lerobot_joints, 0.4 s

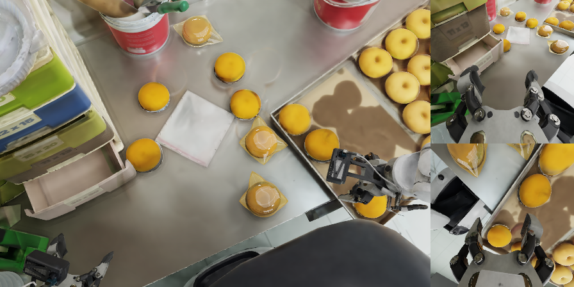R joints -74 24 34 -133 -24 -5 15, 233 -330 90, 30 31 -90, 74 -68 1, 89. L joints 125 -55 -111 -127 52 -36 -19, 329 247 178, 68 -62 -40, -67 -74 -1, 91. Camera 197 23 1001, 26 -12 -96, -42 -91 0
{"right_j1.pos": -74.0, "right_j2.pos": 24.0, "right_j3.pos": 33.8, "right_j4.pos": -133.2, "right_j5.pos": -24.2, "right_j6.pos": -4.9, "right_j7.pos": 15.3, "right_grip.pos": 74, "left_j1.pos": 125.1, "left_j2.pos": -55.1, "left_j3.pos": -110.7, "left_j4.pos": -126.8, "left_j5.pos": 52.5, "left_j6.pos": -36.5, "left_j7.pos": -19.4, "left_grip.pos": 76}

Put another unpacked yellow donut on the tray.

{"right_j1.pos": -73.0, "right_j2.pos": 9.3, "right_j3.pos": 44.2, "right_j4.pos": -131.3, "right_j5.pos": -21.7, "right_j6.pos": 0.1, "right_j7.pos": 30.8, "right_grip.pos": 74, "left_j1.pos": 125.1, "left_j2.pos": -55.1, "left_j3.pos": -110.7, "left_j4.pos": -126.8, "left_j5.pos": 52.5, "left_j6.pos": -36.5, "left_j7.pos": -19.4, "left_grip.pos": 76}
